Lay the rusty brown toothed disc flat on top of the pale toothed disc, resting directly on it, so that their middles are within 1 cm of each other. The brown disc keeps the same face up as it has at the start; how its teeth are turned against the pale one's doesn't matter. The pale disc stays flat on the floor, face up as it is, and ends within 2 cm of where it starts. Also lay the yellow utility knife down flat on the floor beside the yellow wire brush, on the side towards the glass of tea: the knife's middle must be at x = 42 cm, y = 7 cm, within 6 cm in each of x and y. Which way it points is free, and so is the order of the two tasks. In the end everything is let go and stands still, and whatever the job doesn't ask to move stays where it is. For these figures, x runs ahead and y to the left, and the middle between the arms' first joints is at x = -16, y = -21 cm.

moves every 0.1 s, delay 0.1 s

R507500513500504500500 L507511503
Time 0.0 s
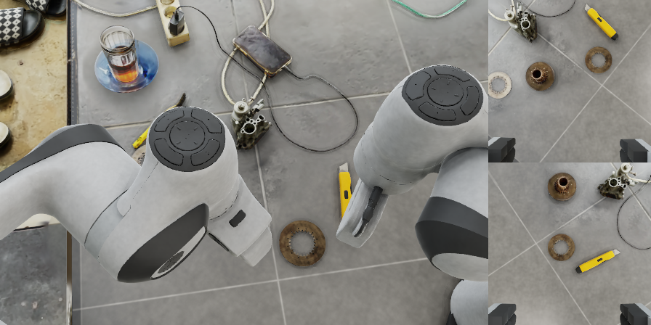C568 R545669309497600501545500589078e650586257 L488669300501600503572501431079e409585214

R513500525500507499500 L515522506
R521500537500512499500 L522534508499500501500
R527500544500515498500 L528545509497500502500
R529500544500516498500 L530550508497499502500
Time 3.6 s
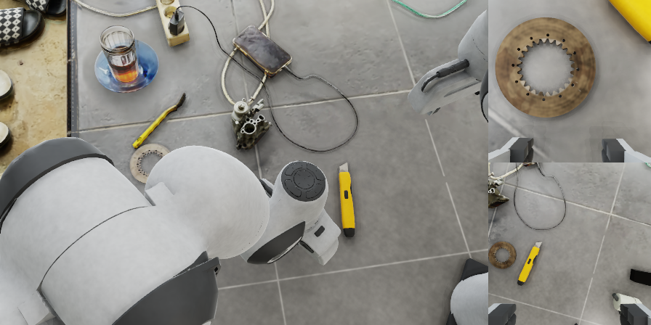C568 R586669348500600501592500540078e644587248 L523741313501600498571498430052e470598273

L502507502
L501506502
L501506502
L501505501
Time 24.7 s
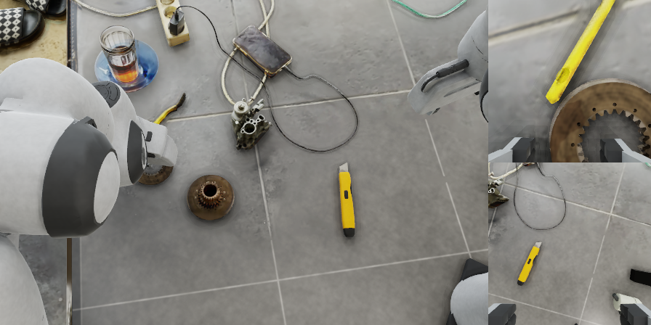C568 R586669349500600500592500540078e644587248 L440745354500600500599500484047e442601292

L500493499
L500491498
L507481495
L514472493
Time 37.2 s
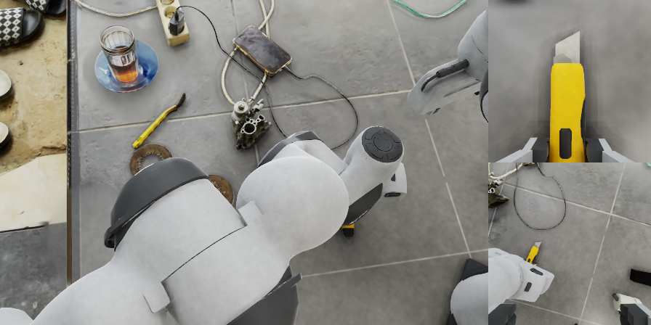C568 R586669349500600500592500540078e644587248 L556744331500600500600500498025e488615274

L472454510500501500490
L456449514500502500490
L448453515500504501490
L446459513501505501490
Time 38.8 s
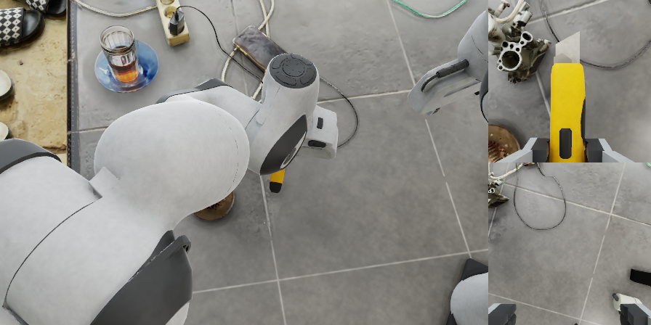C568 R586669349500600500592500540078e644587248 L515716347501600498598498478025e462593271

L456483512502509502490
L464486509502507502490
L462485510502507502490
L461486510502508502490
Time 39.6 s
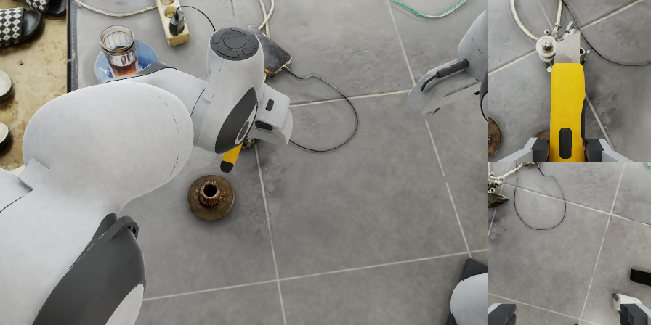C568 R586669349500600500592500540078e644587248 L495710354501600498594498465025e453589270

L456489513502509502490
L464491510502507502490
L462491510501507502490
L460492510501508502490
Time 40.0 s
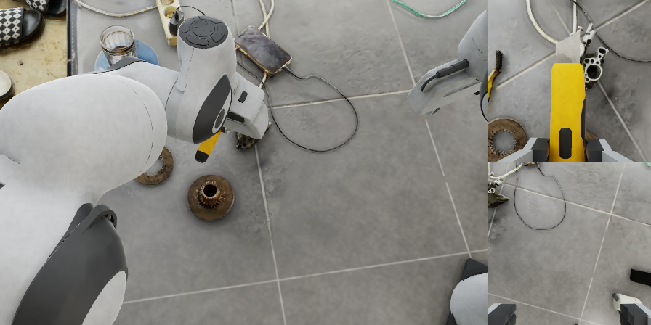C568 R586669349500600500592500540078e644587248 L483709359501600499590498457025e449588271

L456493513501509502490
L465494510502506502490
L463495510502506502490
L462497511501507502490
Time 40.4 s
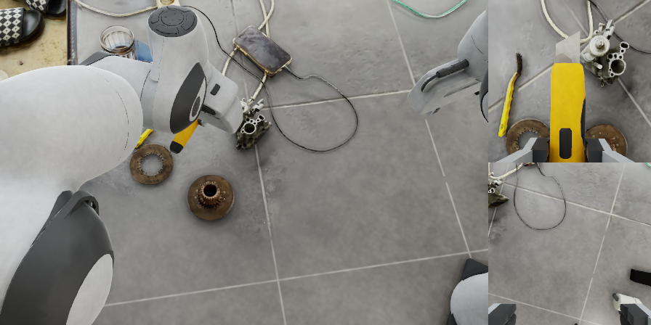C568 R586669349500600500592500540078e644587248 L474708362501600499588498452025e446588271

L457498513501508502490
L465498510501506502490
L464502511501506502490
L463506513501506501490
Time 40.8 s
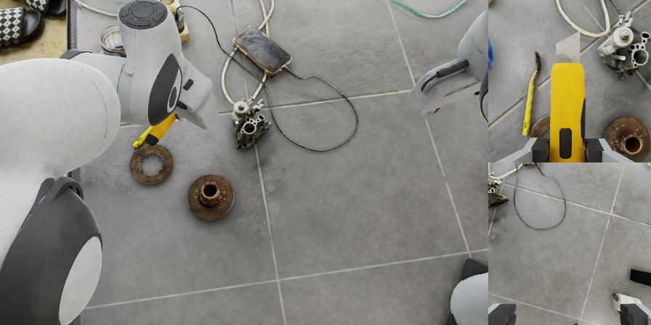C568 R586669349500600500592500540078e644587248 L463708366501600499584499446025e444588272

L459510515501507501490
L468510514501505501490
L468516516501504501490
L469521519502505501490
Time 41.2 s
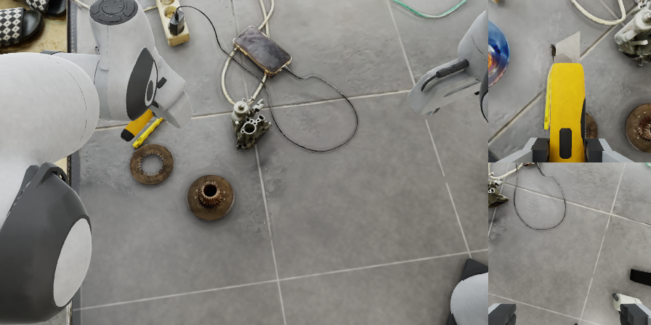C568 R586669349500600500592500540078e644587248 L452710367501600498580498440025e441589275

L465525522502505501490
L472522521502504501490
L473527521502503501490
L475532522502503501490
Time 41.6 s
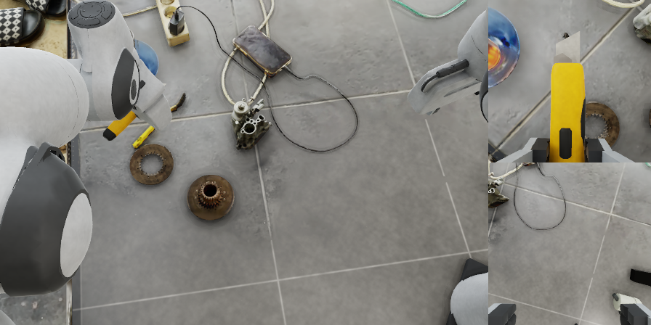C568 R586669349500600500592500540078e644587248 L442715370501600498577498436025e441591279

L474537522502503501490
L481531519
L484536518
L487539518
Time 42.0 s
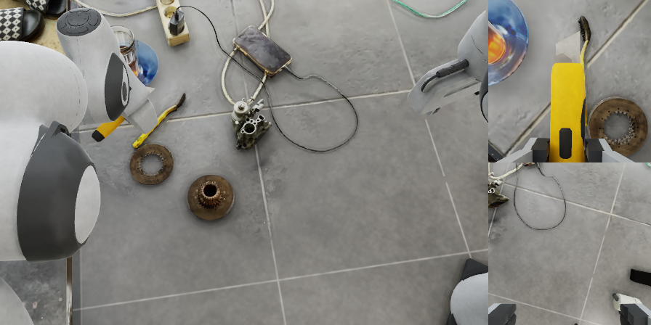C568 R586669349500600500592500540078e644587248 L435724373501600498575498434025e440596286

L489540517
L490537516
L492534515
L495529514
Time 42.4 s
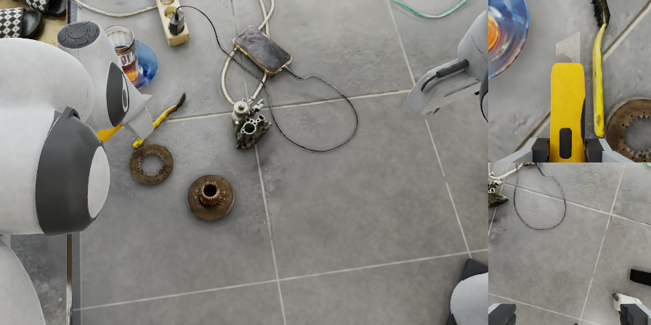C568 R586669349500600500592500540078e644587248 L432734374501600498575498434025e440601292

L497524513
L498521513
L498518512
L498516512
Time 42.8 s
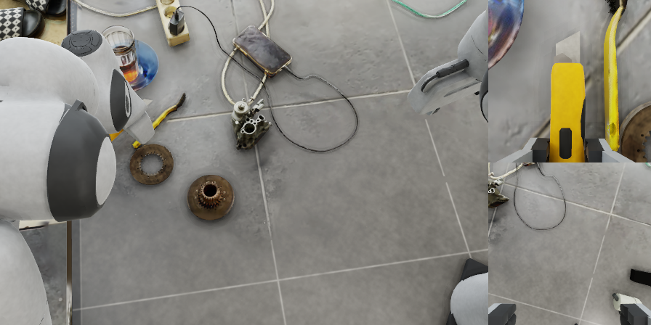C568 R586669349500600500592500540078e644587248 L432740375501600498575498434025e440605296

L498515511
L498514511
L498515510
L498513510
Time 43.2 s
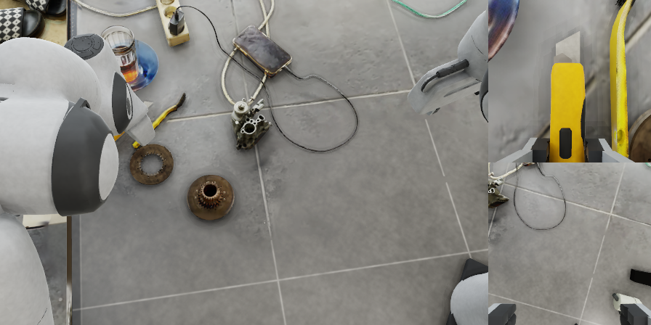C568 R586669349500600500592500540078e644587248 L432742375501600498575498434025e440607298

L499510510
L499507510
L499505510
L499505510
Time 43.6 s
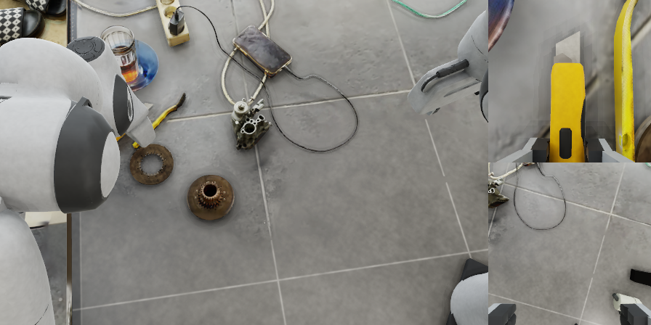C568 R586669349500600500592500540078e644587248 L432744375500600498575498434025e440608299

L499505510
L499505508
L499505506
L500503503
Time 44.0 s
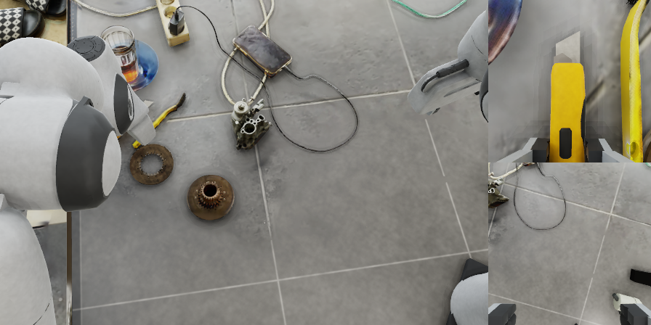C568 R586669349500600500592500540078e644587248 L431745377500600500575500434025e440609300

hold
hold
L500498499
L500498499
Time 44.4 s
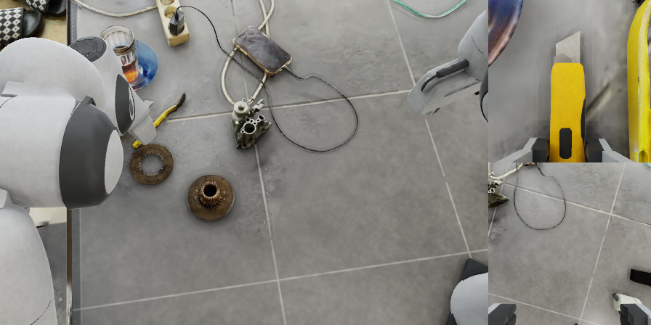C568 R586669349500600500592500540078e644587248 L431745378500600500575500434025e440610301

L500498499
L500498499
L500498499
L500498499
L500498499
L500498499
L500498499
L500498499
L500498499
L500498499
L500498499
L500498499
L500499498
L500499498
L500500498
L500500497
L500500497499500500519
L500499498499500500519
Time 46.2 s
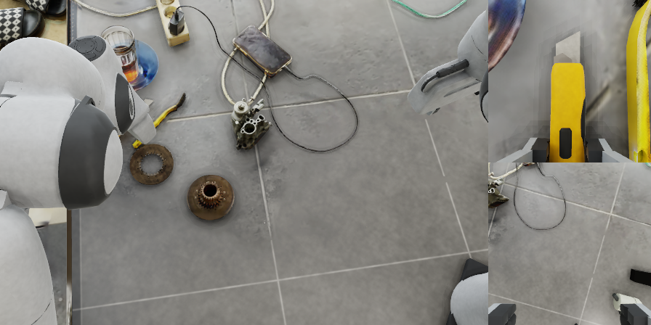C568 R586669349500600500592500540078e644587248 L431745378500600500575500434025e440609300

L500498499500500500519
L500497499
L500496499
L500495499
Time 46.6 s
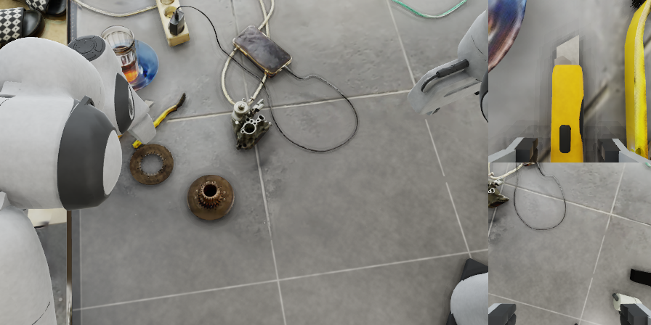C568 R586669349500600500592500540078e644587248 L432744378500600501575500434044e440608300

L500490499
L499485499
L499470496
L499457493
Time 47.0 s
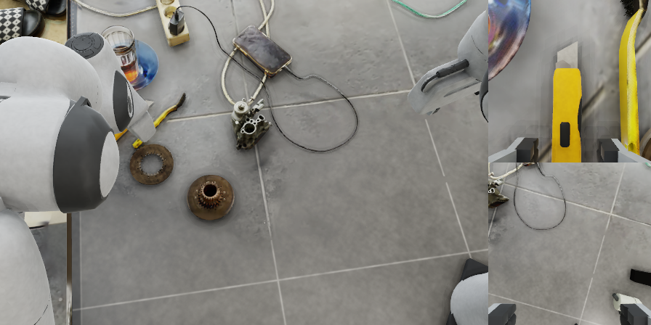C568 R586669349500600500592500540078e644587248 L432739378502600501575499434044e439604296

L499445485
L499437477
L500436474499500503500
L500439473499499503500
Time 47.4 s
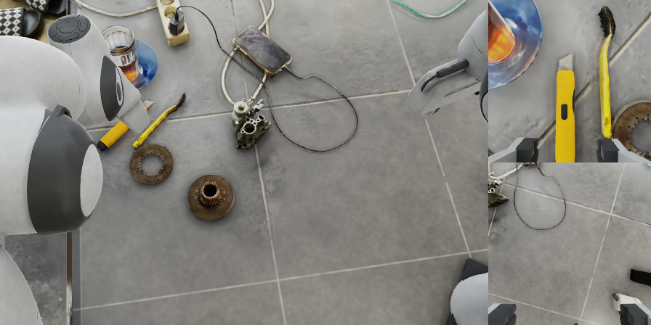C568 R586669349500600500592500540078e644587248 L431722374502600501575499433044e438596286

L501459480499499503500
L500478487499499503500
L499495493499499503500
L499505498499498504500
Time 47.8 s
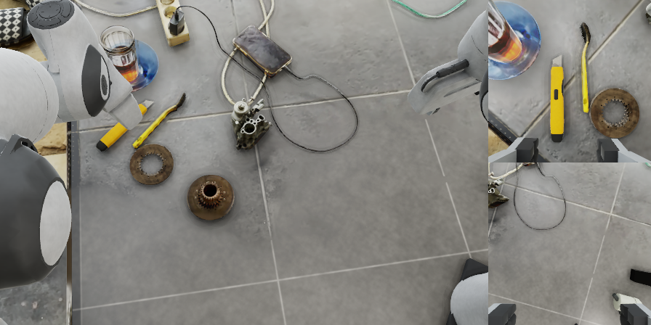C568 R586669349500600500592500540078e644587248 L432712370504600501574498433044e436589277

L499507500499499504500
L499506502499499504500
L499505504499499504500
L499504504500499503500
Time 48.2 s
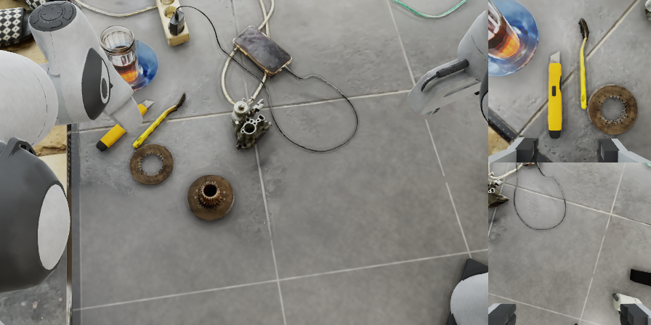C568 R586669349500600500592500540078e644587248 L432713369501600500575499433044e436589277

L498504505
L498502505
L498501506
L499500505
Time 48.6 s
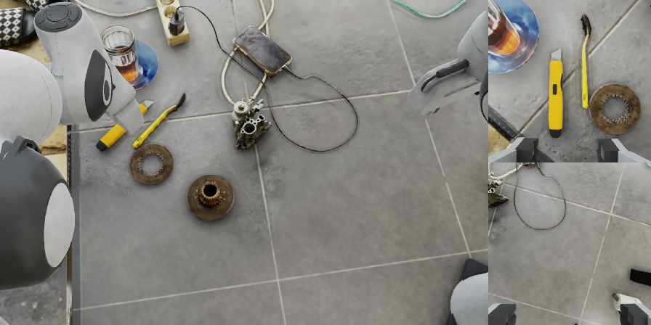C568 R586669349500600500592500540078e644587248 L431714369500600500575500434044e437590278

L500500503
hold
hold
hold
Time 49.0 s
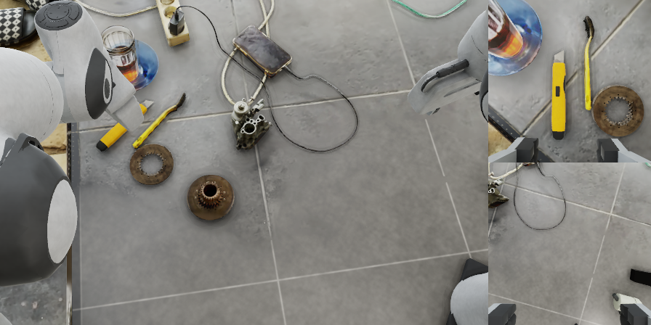C568 R586669349500600500592500540078e644587248 L431714370500600500575500434044e437590278

hold
hold
hold
hold
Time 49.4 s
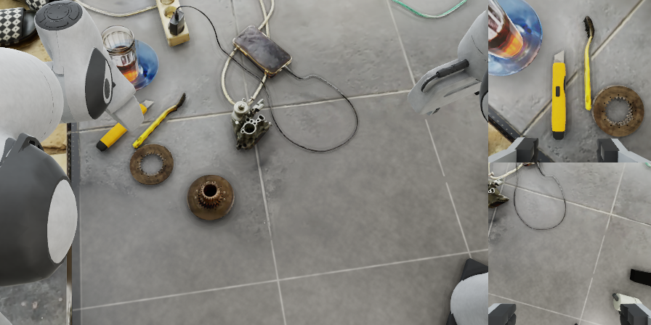C568 R586669349500600500592500540078e644587248 L431714370500600500575500434044e437590278

hold
hold
hold
hold
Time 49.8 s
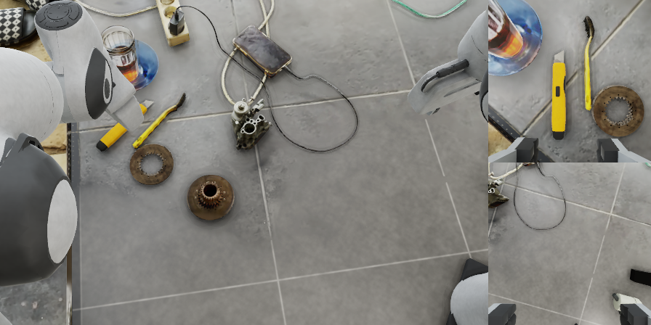C568 R586669349500600500592500540078e644587248 L431714370500600500575500434044e437590278

hold
hold
hold
hold
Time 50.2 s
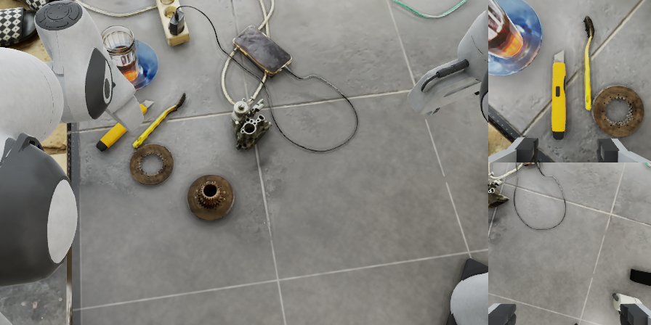C568 R586669349500600500592500540078e644587248 L431714370500600500575500434044e437590278

done
